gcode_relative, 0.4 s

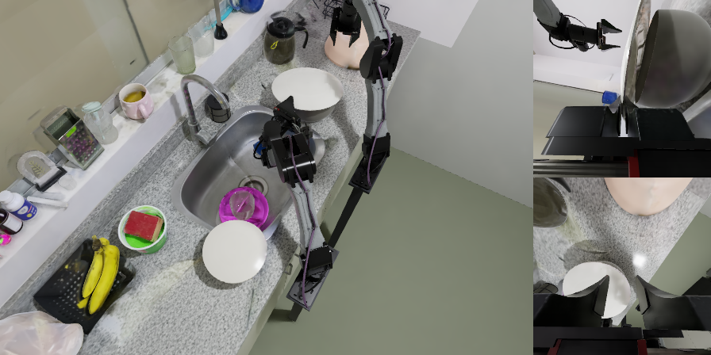R 299 -533 382, 12 -33 -94, -94 -35 1, 53. L 350 -242 304, -16 -97 18, -8 -17 -98, 5. Camera -17 549 1223, 26 -44 -86, -86 -52 0

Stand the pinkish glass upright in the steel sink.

T1 G91 G1 X-0.4 Y0.1 Z-0.1 A0.0 B0.0 C0.0 S51.7
T2 G91 G1 X0.7 Y-0.3 Z2.5 A0.1 B1.1 C0.0 S0.0
